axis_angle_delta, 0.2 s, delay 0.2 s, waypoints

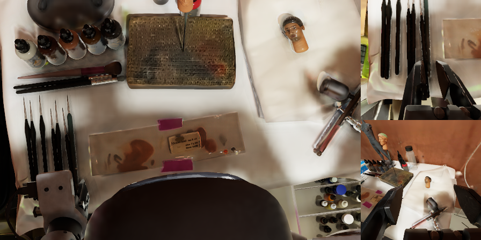R 170 -281 198, 88 39 -28, 38 -92 -8, 80. L 119 185 13, 64 0 -77, 1 -100 1, 18. Camera 92 11 719, 16 -2 -99, -11 -99 0

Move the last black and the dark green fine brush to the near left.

right position: 0.0 0.0 0.0
left position: 3.5 3.2 6.8; rotation: 0.00 -0.01 -1.00 13.3; gripper: 7.9
